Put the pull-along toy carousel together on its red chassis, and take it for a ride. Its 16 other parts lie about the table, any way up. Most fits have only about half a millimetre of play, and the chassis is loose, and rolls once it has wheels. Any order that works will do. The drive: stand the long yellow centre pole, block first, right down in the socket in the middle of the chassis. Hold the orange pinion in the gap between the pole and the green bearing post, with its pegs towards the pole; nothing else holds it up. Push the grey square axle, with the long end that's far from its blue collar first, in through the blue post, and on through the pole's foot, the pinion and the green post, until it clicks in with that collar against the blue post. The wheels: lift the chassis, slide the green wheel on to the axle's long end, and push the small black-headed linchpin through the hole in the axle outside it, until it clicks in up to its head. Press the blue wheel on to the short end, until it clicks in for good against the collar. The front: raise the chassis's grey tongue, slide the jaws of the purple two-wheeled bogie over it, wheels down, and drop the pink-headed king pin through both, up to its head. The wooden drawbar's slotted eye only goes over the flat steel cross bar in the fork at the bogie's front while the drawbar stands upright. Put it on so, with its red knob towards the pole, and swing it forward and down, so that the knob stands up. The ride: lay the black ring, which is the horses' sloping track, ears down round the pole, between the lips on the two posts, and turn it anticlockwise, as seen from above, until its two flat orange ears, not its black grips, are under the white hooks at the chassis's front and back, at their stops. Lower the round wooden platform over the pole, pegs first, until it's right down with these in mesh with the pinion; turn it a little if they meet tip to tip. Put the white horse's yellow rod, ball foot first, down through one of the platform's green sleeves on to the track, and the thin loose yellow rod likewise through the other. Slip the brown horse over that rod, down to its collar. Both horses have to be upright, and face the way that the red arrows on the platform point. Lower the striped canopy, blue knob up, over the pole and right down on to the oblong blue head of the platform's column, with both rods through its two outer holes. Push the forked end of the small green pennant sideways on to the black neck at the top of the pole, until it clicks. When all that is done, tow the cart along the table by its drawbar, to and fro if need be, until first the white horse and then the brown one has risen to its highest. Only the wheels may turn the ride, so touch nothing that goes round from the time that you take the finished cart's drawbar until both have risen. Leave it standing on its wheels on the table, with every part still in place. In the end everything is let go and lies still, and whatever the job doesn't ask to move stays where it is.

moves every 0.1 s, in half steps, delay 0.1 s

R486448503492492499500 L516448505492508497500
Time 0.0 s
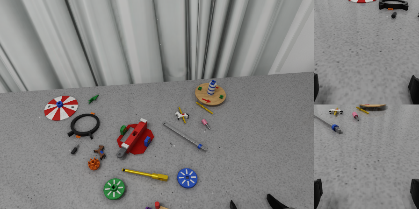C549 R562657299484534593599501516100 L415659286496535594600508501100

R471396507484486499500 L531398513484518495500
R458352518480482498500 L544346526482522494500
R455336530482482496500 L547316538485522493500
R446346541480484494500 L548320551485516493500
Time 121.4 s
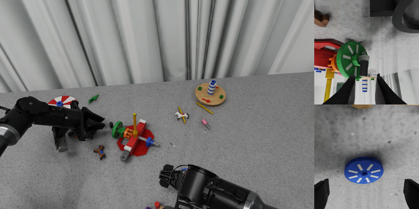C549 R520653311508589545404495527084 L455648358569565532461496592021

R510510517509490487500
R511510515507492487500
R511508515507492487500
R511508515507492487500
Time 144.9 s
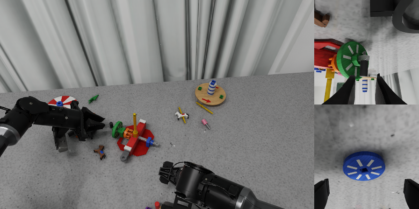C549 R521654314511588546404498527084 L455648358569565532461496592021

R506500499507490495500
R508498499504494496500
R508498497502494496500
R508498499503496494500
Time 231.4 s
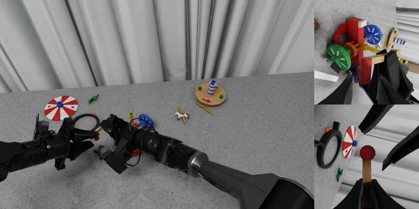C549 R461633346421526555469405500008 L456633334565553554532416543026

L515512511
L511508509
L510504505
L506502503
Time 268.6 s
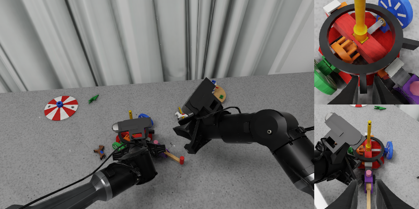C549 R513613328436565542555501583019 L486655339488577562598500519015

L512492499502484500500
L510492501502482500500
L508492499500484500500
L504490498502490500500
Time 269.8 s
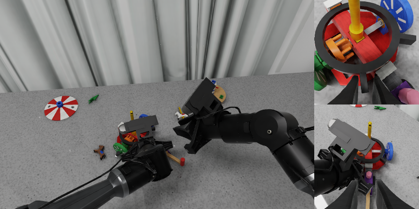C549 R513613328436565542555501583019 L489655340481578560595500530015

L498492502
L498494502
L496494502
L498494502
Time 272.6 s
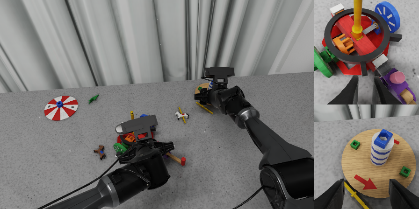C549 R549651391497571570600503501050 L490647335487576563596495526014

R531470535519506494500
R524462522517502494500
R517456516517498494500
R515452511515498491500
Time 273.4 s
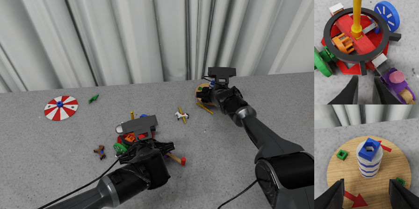C549 R553653395501568573600502497050 L490647335487576563596494526014

R506464505510498497500
R502476502506498499500
R502490500
hold
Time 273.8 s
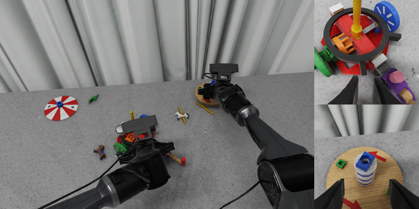C549 R554648396502565576600501497050 L490647335487576563596494526014

hold
hold
hold
hold
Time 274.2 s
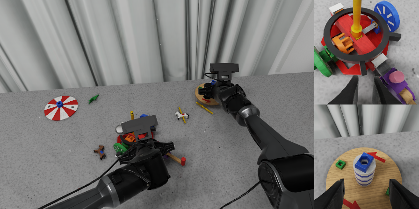C549 R554648396501565576600501498050 L490647335487576563596494526014

hold
hold
R499510512
R500518524
R499526532
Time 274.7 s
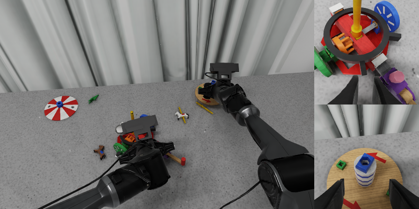C549 R553648398501564577600501498050 L490647335487576563596494526014

R499536534
R499536530
R500530524
R500522518
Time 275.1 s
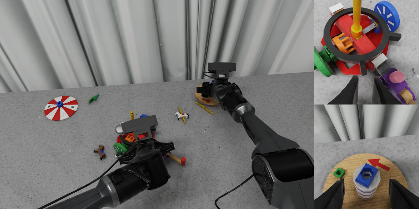C549 R553652402501564576600501498050 L490647335487576563596494526014

R501516514
R499512510
R499510506
R500508504
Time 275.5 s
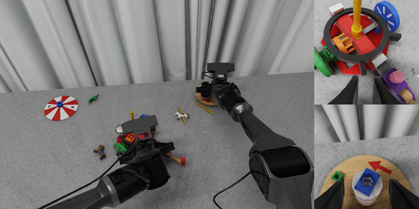C549 R553653404501564576600501498050 L490647335487576563596494526014

R500508502
R500508502
R500508502
R500506502
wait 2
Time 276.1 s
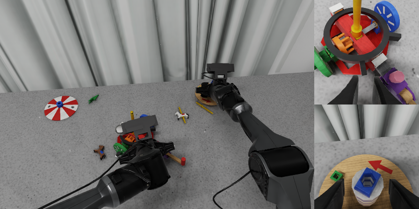C549 R553654404501565576600501498050 L490647335487576563596494526014

R500500500500500500460
R500500500500502500460
R500500500500500500466
R500500500500500500475
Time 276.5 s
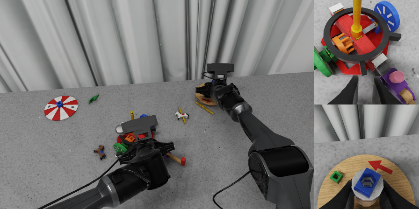C549 R553654404501565576600501498026 L490647335487576563596494526014

R500500500500500498475
R500500500500500500475
hold
hold
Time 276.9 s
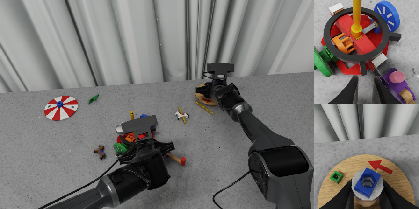C549 R553654404501565576600501498026 L490647335487576563596494526014

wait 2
R500470500 L485454489512514501500
R500440500 L470408477522528500500
R478412460498496500490 L457370464532540501500
R457398418496490498490 L450352459540546504500
R432392389496484498490 L444364453542546506500
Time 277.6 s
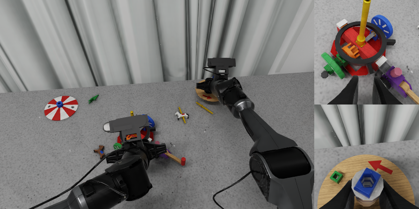C549 R552644400501566575600501498026 L484631329500568574599491509014

R417398380496478498490 L445380449543546508500
R407412381496474500490 L450404451539542510500
R400424382494470499490 L458422454537538509500
R398434388494468497490 L473446463529530511500
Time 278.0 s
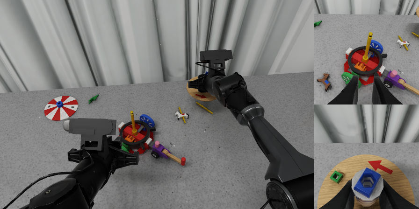C549 R539627384492565576599501510026 L474614321514553584599493487014

R392440391494464497490 L485462470525524510500
R383448397494460497490 L499480486515516507500
R379450400496456498490 L510492497509512507500
R370456412498454498490 L518500504506508505500
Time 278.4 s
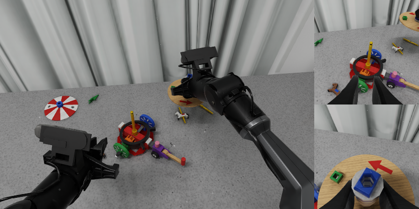C549 R520615366477566572595501530026 L468608315522544587597497477014

R363460419500452498490 L520504506504506504500
R365482441500456500490 L519502508504506504500
R369500458498460500490 L519502508504506504500
R385526483496470498490 L516504505502504504500
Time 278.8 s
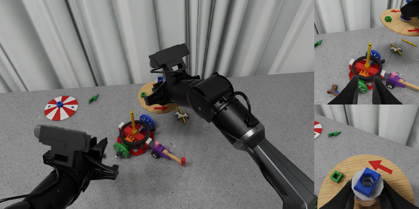C549 R499605354458563565585501553026 L469607315523542587597498475014

R400542499494476495490 L512504505
R421546507496484498490 L506502505
R437540508496488498490 L504498502
R459526506498492500490 L502494500
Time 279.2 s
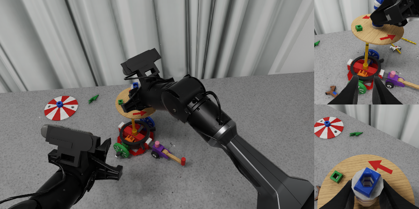C549 R485610353452565559578500563026 L470609316524543587597500474014

R474512504500494502490 L500494500
R484504501
R486502501
R486504501
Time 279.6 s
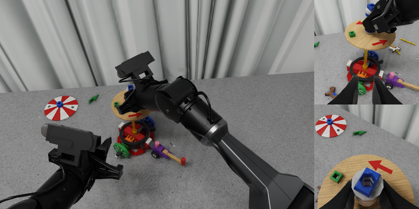C549 R483612354452566558577500564026 L471608316524542587596500474014

R486504501
R488504499
R492502499
R496500500
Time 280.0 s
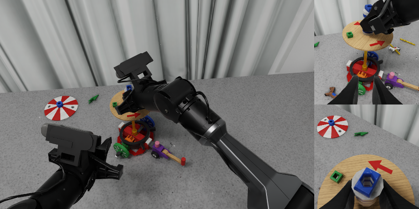C549 R481613354451565557576501565026 L471608316524542587596500474014

R498500500
hold
hold
R500512500
R500520500
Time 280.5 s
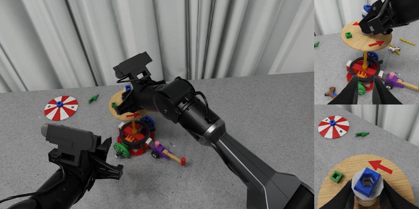C549 R481612354450565557576501565026 L471608316524542587596500474014

R500528498
R502528496
R504520496
R506514497
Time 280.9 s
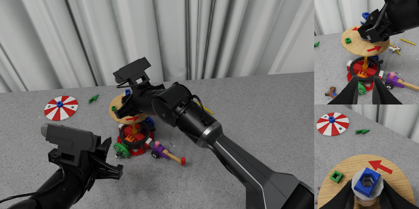C549 R480617354450566557576501565026 L470608316524543587597500474014

R507510495
R507510495
R507506495
R507500495
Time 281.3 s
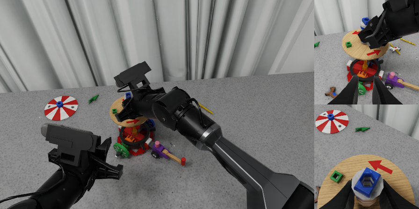C549 R480620354450565557576501565026 L470608316524543587597500474014

R507498495
R507498495
R507498495
R507498495
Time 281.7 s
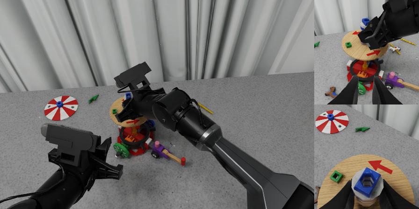C549 R480620354450565557576501565026 L470608316524543587597500474014

R504498496
R504498498
hold
hold
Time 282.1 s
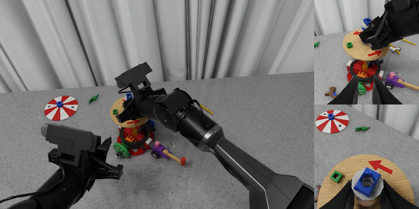C549 R481620353450565557576501565026 L470608316524543587597500474014

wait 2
R502506502
R502512502
R502514502
R502516502
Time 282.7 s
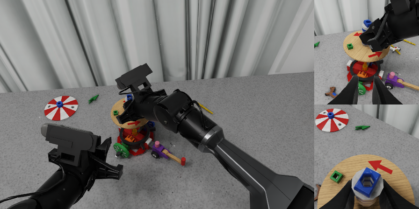C549 R481621353450566557576501565026 L470608316524543587597500474014

R502514502
R500510502
R500504504
hold
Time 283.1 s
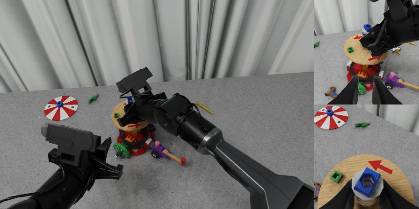C549 R481624353450566557576501565026 L470608316524543587597500474014

hold
hold
R502506502500500500509
R500512502
R502516502
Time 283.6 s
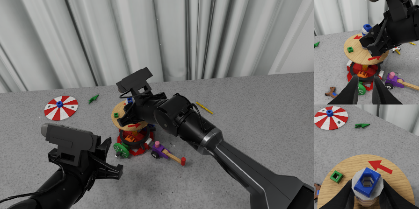C549 R481624353450565557576501565026 L470608316524543587597500474014

R502518502
R502518502
R502514502
R502514502
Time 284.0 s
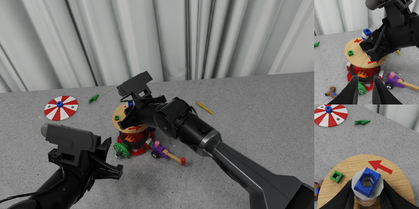C549 R481627353450566557576501565026 L470608316524543587597500474014

R502514502
R502512502
R502512502
R500514502
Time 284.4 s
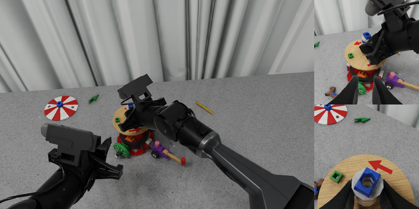C549 R481629353450566557576501565026 L470608316524543587597500474014

R502514500
R502514500
R500516500
R500512502
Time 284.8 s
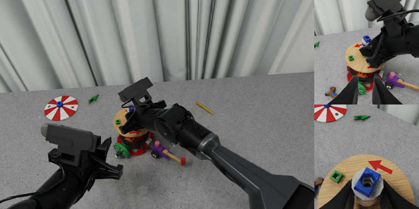C549 R481632353450566557576501565026 L470608316524543587597500474014

R500514502
R500516500
R500516500
R500516500
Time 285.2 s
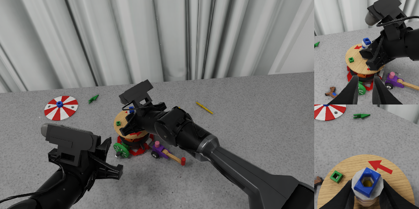C549 R481634353450565557576501565026 L470608316524543587597500474014

R498518500
R498518500
R498518500
R498520500
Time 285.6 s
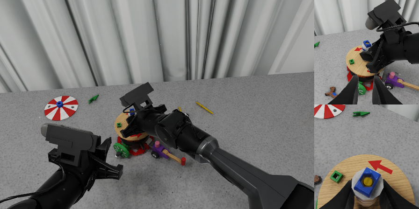C549 R481636353450565557576501565026 L470608316524543587597500474014

R498520500
R498522500
R498524502
R498524502
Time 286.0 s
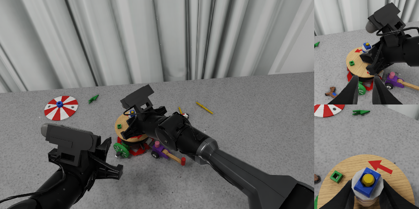C549 R481638353450565558576501565026 L470608316524543587597500474014

R498526502
R496530502
R496530502
R498532500
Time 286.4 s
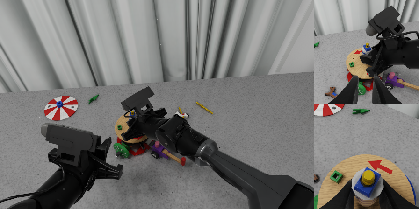C549 R481640353450564558576501565026 L470608316524543587597500474014

R498532500
R498530502
R496524502
R496520502
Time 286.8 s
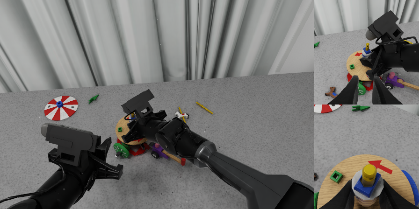C549 R481642353450564558576501565026 L470608316524543587597500474014

R498516500
R498516500
R498516500
R498516500
R498512500
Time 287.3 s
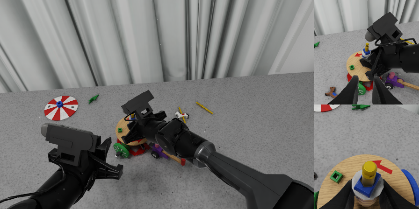C549 R481643353450565558576501565026 L470608316524543587597500474014

R498508500
hold
hold
R500504500500500498527
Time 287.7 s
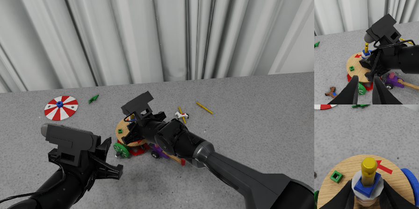C549 R481644353450565557576501565026 L470608316524543587597500474014

R500502500500500498527
R500502500500500500515
hold
hold
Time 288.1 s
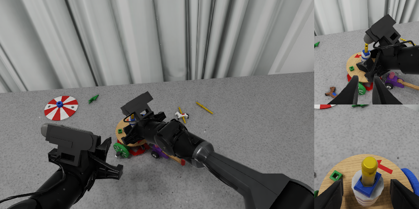C549 R481644353450565558576500565053 L470608316524543587597500474014

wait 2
R518478480
R536456459
R579438445494508497500
R612430442489514493500
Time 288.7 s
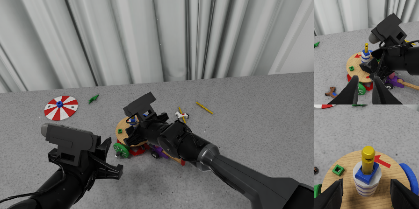C549 R485639349451565558576501565053 L470608316524543587597500474014

R638474489477532488495
R648522534467544483495
R636570575463552483495
R618588595463552483495
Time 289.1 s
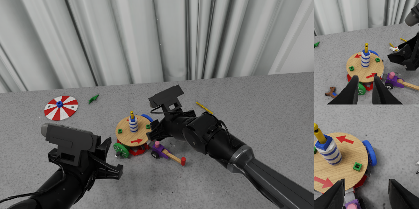C549 R504636349464573557586503551048 L470608316524543587597500474014

R598594591467544483495
R589590579471538485495
R575566553477530488495
R565548536483524490495
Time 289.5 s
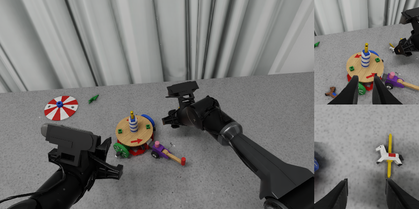C549 R519650364482584551596503528041 L470608316524543587597500474014

R545526516489514493495
R530512505493508493495
R518504498495504493495
R516500496495504493495
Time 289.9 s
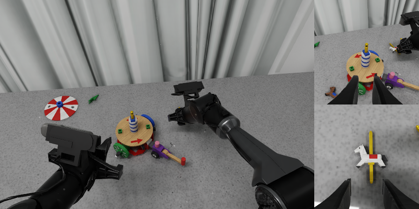C549 R524654368487586549598503521033 L470608316524543587597500474014

R514502495495502493495
R515502493494502495495
R513502495496502496495
R510502497498502498495
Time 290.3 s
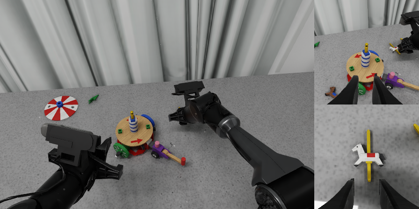C549 R525654367489587547598501521025 L470608316524543587597500474014

R506500499498500498495
R502500498498500500495
R502500500500500500495
R500500500500500500495
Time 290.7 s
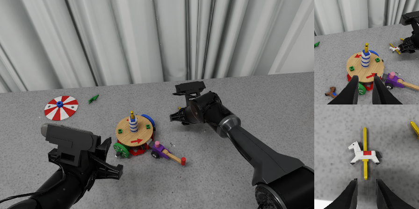C549 R526654367490588547598501520018 L470608316524543587597500474014

hold
hold
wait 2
R497514508
R495526516
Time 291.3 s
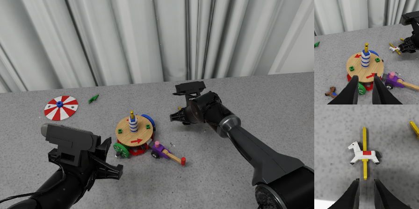C549 R526655367490588547598501520015 L470608316524543587597500474014

R494534522
R492536523
R494526522
R494520520
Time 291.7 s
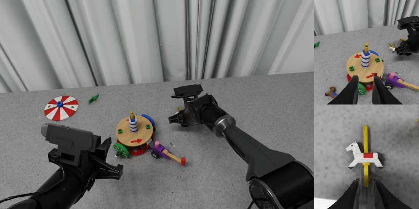C549 R525661369490589545598500520015 L470608316524543587597500474014

R497512516
R497506514
R497500510
R497496508
